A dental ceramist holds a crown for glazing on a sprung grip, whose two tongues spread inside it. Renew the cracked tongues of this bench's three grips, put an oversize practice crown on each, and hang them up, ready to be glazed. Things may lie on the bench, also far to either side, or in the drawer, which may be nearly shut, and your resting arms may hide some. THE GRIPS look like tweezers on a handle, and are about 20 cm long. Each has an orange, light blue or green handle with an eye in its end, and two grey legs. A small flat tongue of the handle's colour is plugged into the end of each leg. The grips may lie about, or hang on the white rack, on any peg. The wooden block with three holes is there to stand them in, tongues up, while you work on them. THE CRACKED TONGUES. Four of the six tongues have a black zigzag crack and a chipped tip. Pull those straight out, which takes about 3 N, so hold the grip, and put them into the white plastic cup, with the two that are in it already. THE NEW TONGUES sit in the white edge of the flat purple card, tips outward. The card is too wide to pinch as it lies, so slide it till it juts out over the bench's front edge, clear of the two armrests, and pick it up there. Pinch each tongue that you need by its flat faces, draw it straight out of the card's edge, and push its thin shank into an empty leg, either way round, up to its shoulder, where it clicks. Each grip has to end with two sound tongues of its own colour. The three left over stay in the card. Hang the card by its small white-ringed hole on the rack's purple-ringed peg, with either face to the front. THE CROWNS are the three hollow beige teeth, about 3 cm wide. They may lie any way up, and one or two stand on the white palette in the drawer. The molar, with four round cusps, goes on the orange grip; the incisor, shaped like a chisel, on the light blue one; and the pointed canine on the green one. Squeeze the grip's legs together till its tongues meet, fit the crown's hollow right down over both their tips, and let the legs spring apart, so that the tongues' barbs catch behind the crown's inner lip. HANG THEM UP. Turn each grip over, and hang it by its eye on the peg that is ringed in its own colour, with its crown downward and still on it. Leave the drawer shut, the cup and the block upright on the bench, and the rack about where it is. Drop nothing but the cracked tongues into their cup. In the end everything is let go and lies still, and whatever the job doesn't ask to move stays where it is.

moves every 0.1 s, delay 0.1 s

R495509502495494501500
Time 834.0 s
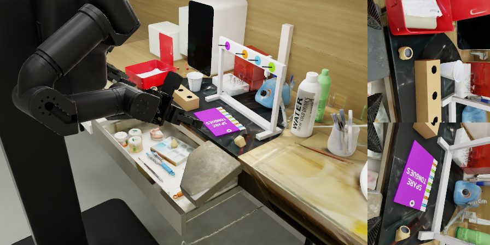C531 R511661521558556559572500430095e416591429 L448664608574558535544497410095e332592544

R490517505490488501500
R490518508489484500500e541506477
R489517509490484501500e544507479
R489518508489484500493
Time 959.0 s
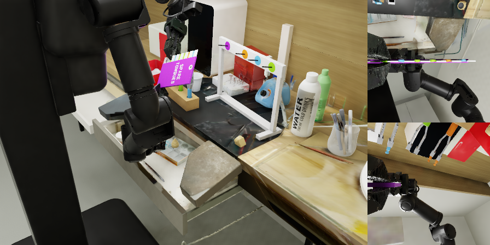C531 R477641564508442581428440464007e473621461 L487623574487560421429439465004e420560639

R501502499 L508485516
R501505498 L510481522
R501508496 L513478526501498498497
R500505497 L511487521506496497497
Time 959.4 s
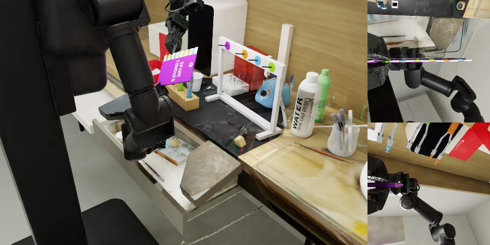C531 R478643563508443582428440465007e473621462 L490616582488561422429440464004e420556639

R499498500 L509499516511495497497
R499497501 L507503514514495496497
L508506515517494495497
L507506515518493495497
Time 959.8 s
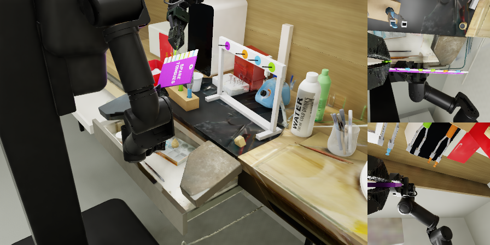C531 R477643563508443582428440465007e473621461 L493618587496575434430451448004e419552640

L507505515517493495497
L507505515517493495497
L507506514518493496497
L507505512518494496497
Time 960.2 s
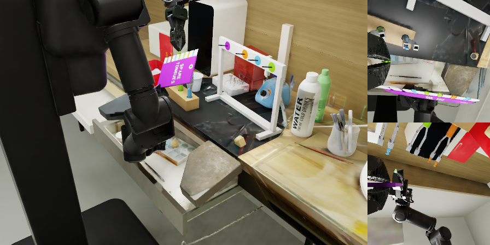C531 R477642563508443581428440465007e473621461 L496621594507590456435471430004e420550640

L507505510517494497497
L506507509517493498497
L505508507516493498497
L504505502508496499497e510496494
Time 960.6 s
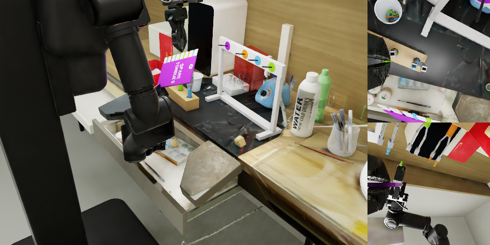C531 R477642563508442581428440465007e473621461 L498624599514597482441493419004e425551637

L503506504504498500497
L502508506504498499497
L500509502503499500498
L500509501e501490499
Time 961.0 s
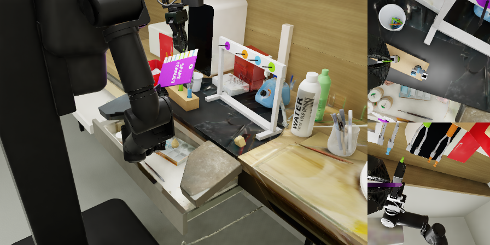C531 R477642563508442581428440465007e473621461 L499627600514598487443498418004e427550636

L501508501502499500498e501485499
L500507508505498500498
L500506505503498500497
L500504502
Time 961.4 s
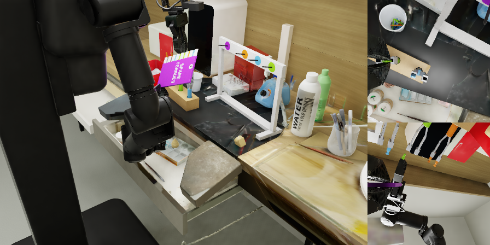C531 R477642563508442581428440465007e473621461 L499629600515598490444500417004e428547636

L499503502e499493500
L499502501e499493500
L499501503
L500501502
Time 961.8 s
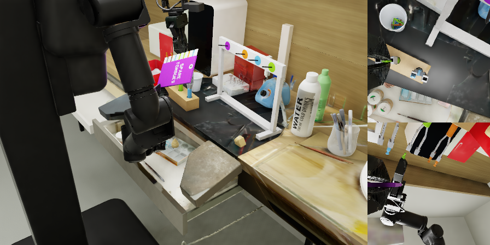C531 R477642563508442581428440465007e473621461 L499629600515598490444500417004e428546635

L500501502
hold
hold
hold
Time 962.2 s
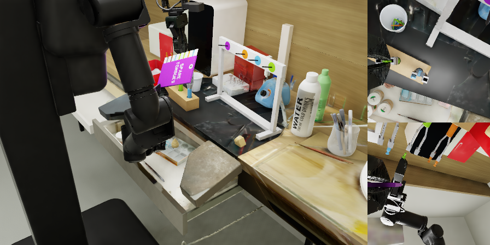C531 R477642563508442581428440465007e473621461 L499630600515598490445500417004e428546636

L500504501
L500507501
L499507500
L499505500e497486501
L499503500e497482500
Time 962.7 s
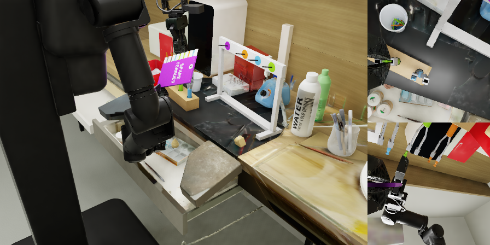C531 R477642563508442581428440465007e473621461 L499632600515598490445500417004e428546636

L499501504
hold
L500502499
L500502499e498489499
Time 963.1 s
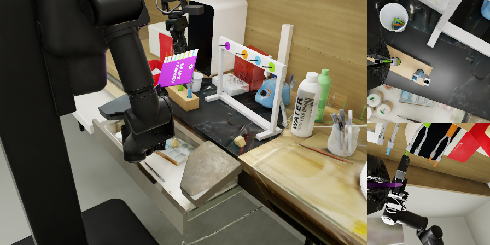C531 R477642563508442581428440465007e473621461 L499633601515598490445500417004e427542635

L500503499e499488499
L499502501
hold
hold
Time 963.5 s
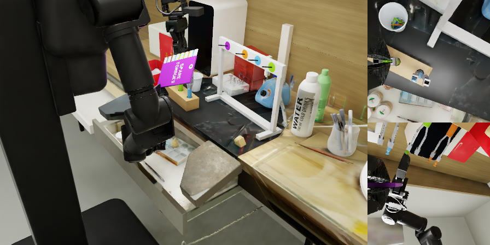C531 R477642563508442581428440465007e473621461 L499634601515598491445500417004e428540635

hold
hold
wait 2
L500503500499500499497
L500506500
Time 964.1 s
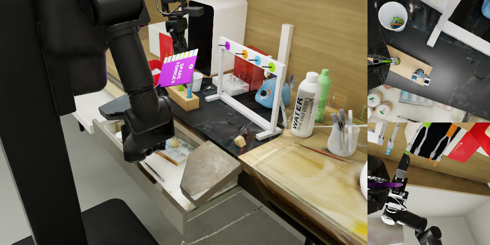C531 R477642563508442581428440465007e473621461 L499634600516598490445500417004e427541635

L499508501
L498507500
L498506501
L498504501e500495499
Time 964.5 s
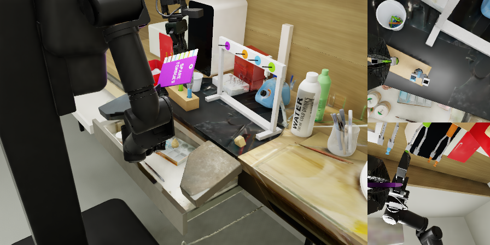C531 R477642563508442581428440465007e473621461 L499636600516598490445500417004e427541636

L499502501e500495499
L498502501
L498502500
L498502501
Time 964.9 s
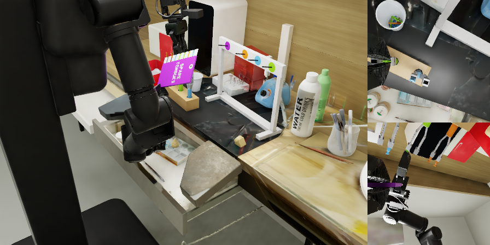C531 R477642563508442581428440465007e473621461 L499636601516598490445500417004e427540635

L498502500
L498501500
L499501500
L499501500
L499501500
L499501500
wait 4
L500500500
L500499500
L499501500
L497504499
L496505499
L496504499e501497499
L497504500e502497498
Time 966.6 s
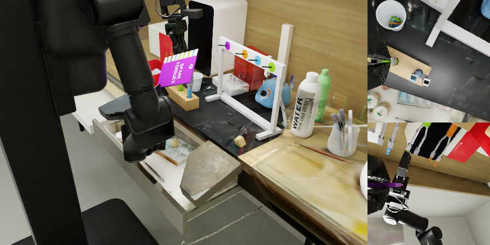C531 R477642563508442581428440465007e473621461 L499636600517598489445500417004e427540636

L496504501
L496504501
L496504501
L496504501
L496504501
L496504501
L496504501
L496504501
L496504501
L496504501
L496504501
L496504501501501502514
L496504501501501502513
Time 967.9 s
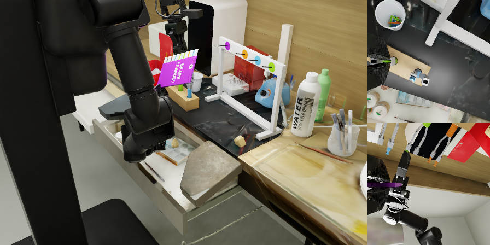C531 R477642563508442581428440465007e473621461 L498637600516598490444500417009e427539635

L497503501500500501510
hold
hold
hold
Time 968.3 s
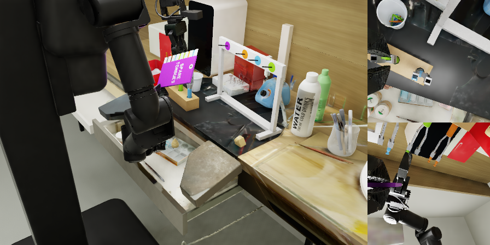C531 R477642563508442581428440465007e473621461 L498637600515598489445500417015e427539635

hold
L501484499
L503467498499501501500
L508462492492503499500
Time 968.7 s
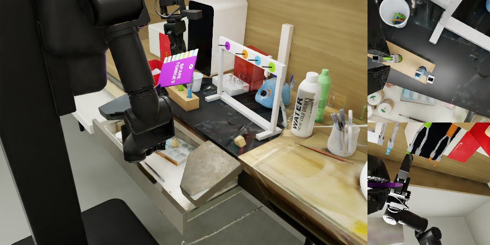C531 R477642563508442581428440465007e473621461 L496633600512599488444497417015e426538635

L510468488487503498500
L505478487484503499500
L506480484482505499500
L506481484481505499506
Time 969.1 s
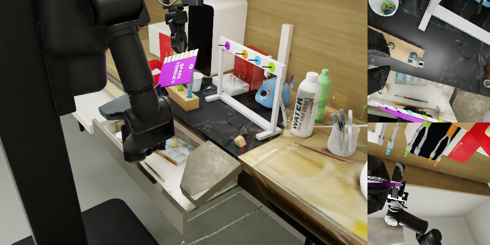C531 R477642563508442581428440465007e473621461 L498623592510592462438476425016e422536637

L505483484481504499506
L504484485482504499507
L503485485482504500500
L503485485481504500505
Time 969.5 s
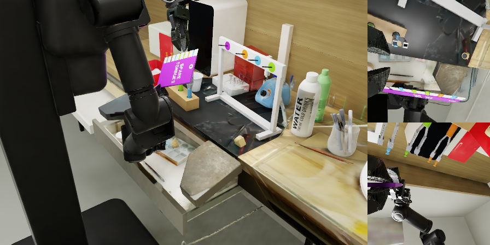C531 R477642563508442581428440465007e473621461 L498617585506578438433457439023e420540639

L503485486481504499500
L503485486481503499500
L504484485481503499500
L504486485483503499500e501521501
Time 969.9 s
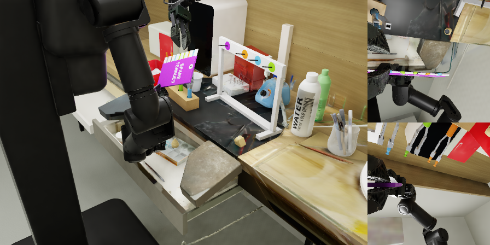C531 R477642563508442581428440465007e473621461 L498612579502559419430443456025e420547640

L503490485486503499500e502521500
L501499483491501498500
L499506483495500498500
L498502488497500499500
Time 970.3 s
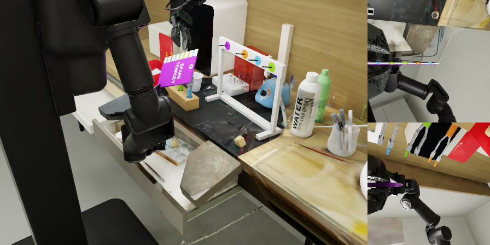C531 R477642563508442581428440465007e473621461 L498613573501550414429440464025e420552640

L499502491499500499488
L501502492500500499488
L500503491499500499490
L500502492
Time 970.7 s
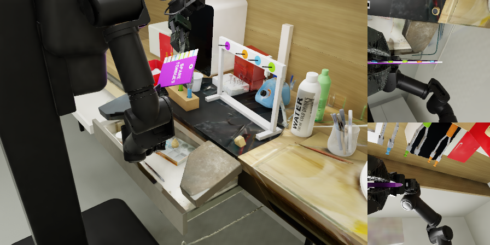C531 R477642563508442581428440465007e473621461 L496616569501550413429439464015e420554640

L500501493
L501500495
L501500495
L501500495
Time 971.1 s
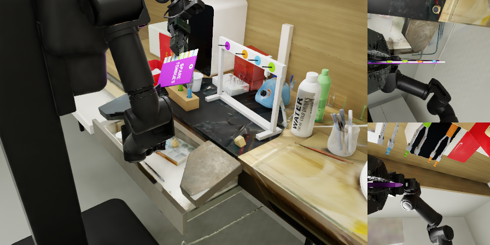C531 R477642563508442581428440465007e473621461 L496618567501550413429439464014e420556640

L501499496
L502497498500500499495
L502496499500500499495
L503496500
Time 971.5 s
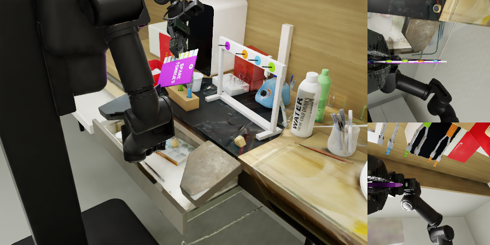C531 R477642563508442581428440465007e473621461 L495619566501550413429439465009e420556640

L503496500
L503496500
L503496500
L503496500
L502496500499500499493
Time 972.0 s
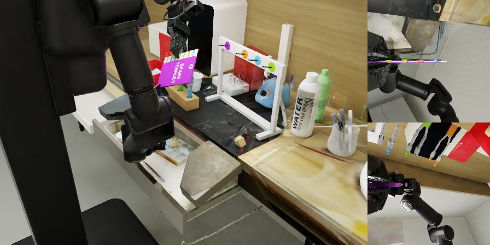C531 R477642563508442581428440465007e473621461 L496619566501550413429440465006e420556640

L502497500499500499493
hold
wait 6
L501496503
L502493507
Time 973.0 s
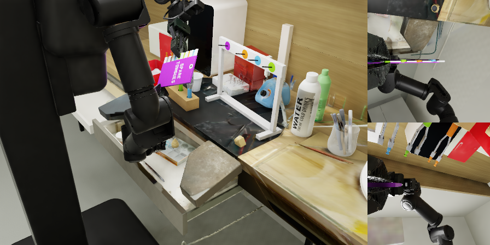C531 R477642564508442581428440464007e473621461 L496618566501549413428439465004e420556640

L505489512
R501502499 L507486516
L507484517
L506484518
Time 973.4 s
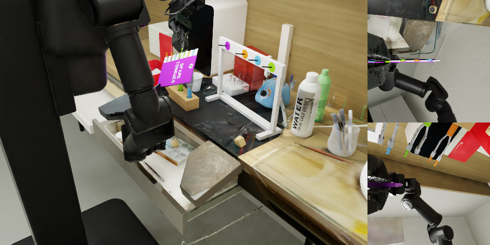C531 R477642564508442581428440465007e473621461 L498612571501548412428439466004e420553640

L504491519504499499498
L499499518506499499498
L494507525512498497498
L490513531517497495498
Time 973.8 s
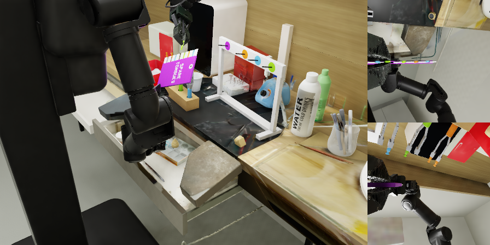C531 R477642563508442581428440465007e473621461 L498610580504556417427445460004e417549641

L490514533519498495498
L491514532519499496498
L493515530519498497497e487495504
L495515529520498497497e489497503
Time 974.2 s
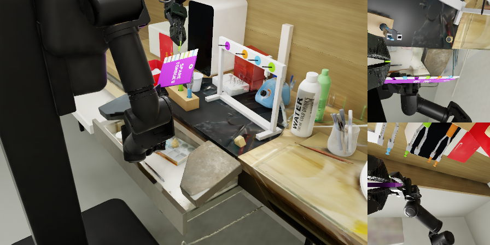C531 R477642563508442581428440465007e473621461 L495616593511576436425463444004e410545643

L497514523519498497497
L497514520518497497497
L497508512511498498497
L496509509511497498497
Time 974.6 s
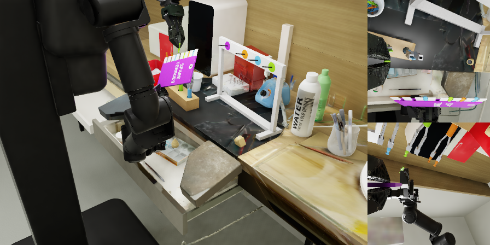C531 R477642563508442581428440465007e473621461 L495621601518588457427482434004e408543644

L498513512515495496497
L497513505512497497497
L497512502506498499497
L497512501504499500497
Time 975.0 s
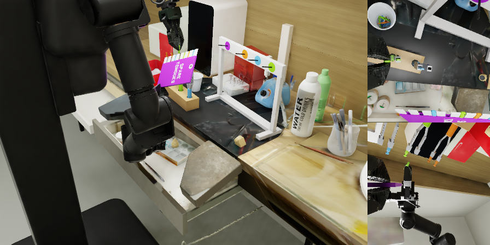C531 R477642563508442581428440465007e473621461 L495624604523592469430494429004e407543644

L497512501503499500497
L498510500503499500497
L497511501503499500497
L497510500503499500497
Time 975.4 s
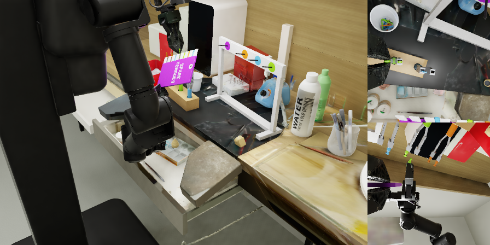C531 R477642563508442581428440465007e473621461 L495628605525593474431498428004e407545644

L497509500
L498505500
L498503501
L498503501
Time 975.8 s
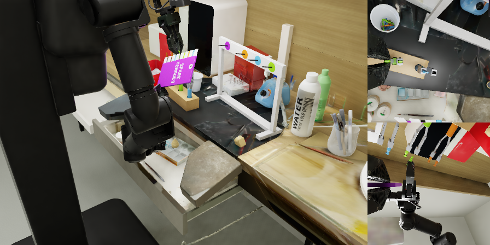C531 R477642563508442581428440465007e473621461 L495629604525594475431499427004e408545644

L498503501
L498503501
L498502501
L499502501
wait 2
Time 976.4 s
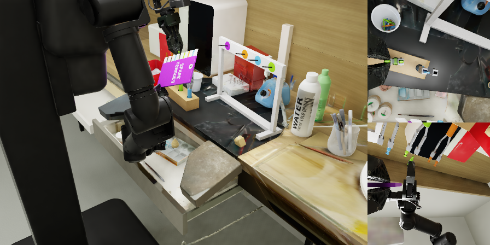C531 R477642563508442581428440465007e473621461 L494630605525594475431499427004e408546644

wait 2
L499503500501500500497
L499506500
L498506498
L499504499
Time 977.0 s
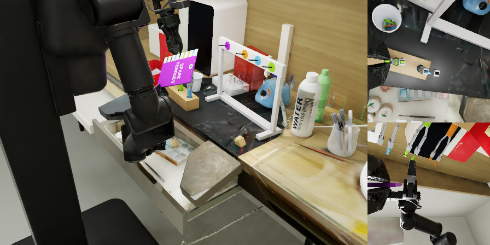C531 R477642563508442581428440465007e473621461 L494632605525594476431500427004e408546644

L500502499
L500502499
L500502499
L500503500
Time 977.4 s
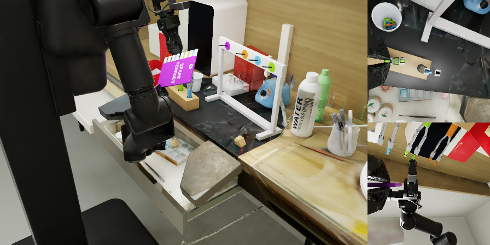C531 R477642563508442581428440465007e473621461 L494632605525594476431500427004e408547644

L500503500
L500503500
L501503500
L501502500
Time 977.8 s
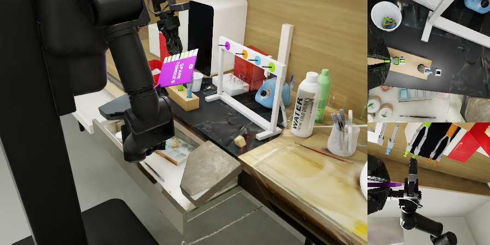C531 R477642563508442581428440465007e473621461 L494634605524594476431500427004e408547644

hold
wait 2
L500503500
L500506500
L499508500500499501497
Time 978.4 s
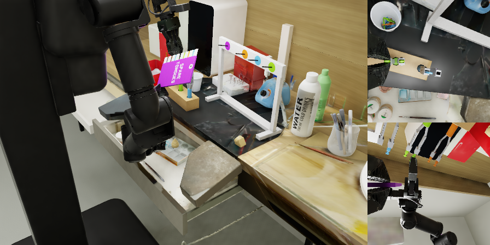C531 R477642563508442581428440465007e473621461 L494635605525594476431500428004e408548644

L499506500
L498505499
L498503499
L498502499
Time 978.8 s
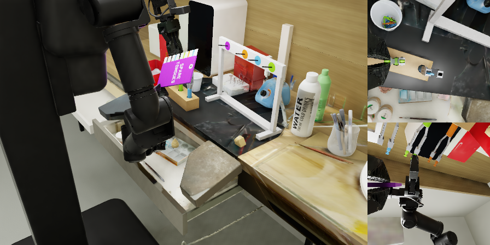C531 R477642563508442581428440465007e473621461 L494637605524594477432500427004e408549644

hold
L498501499
L498501499
L498501499
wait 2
L499499500499501499497
L500497500
L499500501
L499503501
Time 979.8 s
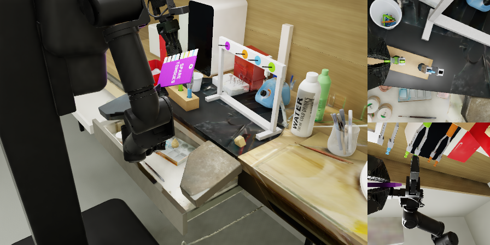C531 R477642563508442581428440465007e473621461 L493637604525594475431499427004e407549644

L498504501
L498503501
L498503501
L498503501
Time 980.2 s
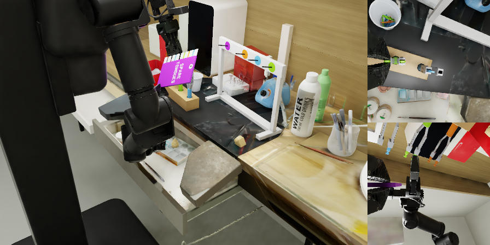C531 R477642563508442581428440465007e473621461 L494637604526593475431500428005e406549644

L498503501
L498503501
L498503501
L498503501
L498503501
L498503501
L498503501
L498503501
L498503501
L498503501
L498503501500501500514
L498503501500501500513
L497503500500500501511
L498502500500500501505
L499501500
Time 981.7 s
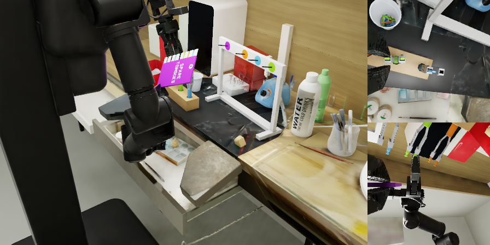C531 R477642563508442581428440465007e473621461 L493637604526593475431500428016e406549644

hold
hold
hold
L500483499
L501466498499500500500
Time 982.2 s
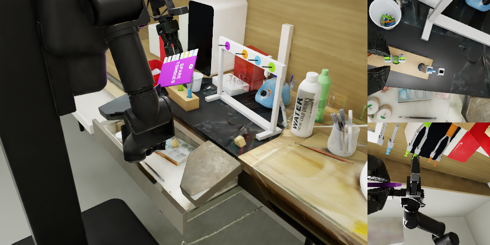C531 R477642563508442581428440465007e473621461 L491637604523594475431498427016e406548644

L508461493493502499500
L509468489489503500500
L508478487486502501500
L508480483483503502500
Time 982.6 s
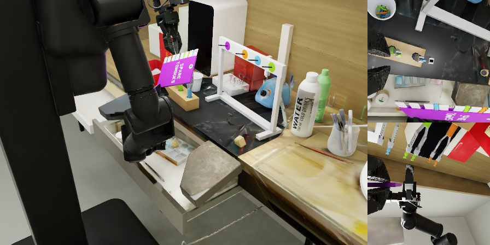C531 R477642563508442581428440465007e473621461 L492625599520590460429485431016e406546644

L507482482481503503506
L507483482481503503506e506512499
L506483482481503504508
L506483481481504504505
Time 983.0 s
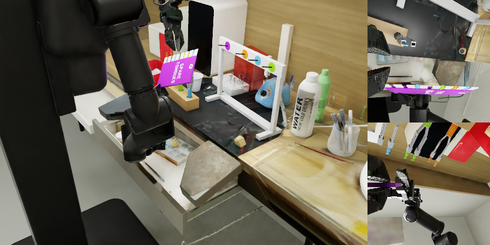C531 R477642563508442581428440465007e473621461 L493618589510574433428459444023e409549643

L506483481482504504505
L506484481482503504500
L505487482484503503500
L504490484486503502500
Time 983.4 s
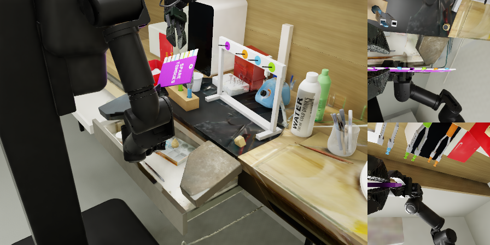C531 R477642563508442581428440465007e473621461 L494614582503557418429444458026e413553642

L501499483491502501500
L499506484496501500500
L499504489
L499503491499501499487
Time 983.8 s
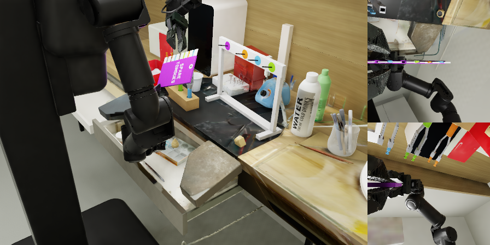C531 R477642563508442581428440465007e473621461 L493616576500550414430439464027e416557641

L500504491500500498487
L499505491500501498489
L499502493500501498495
L500502495
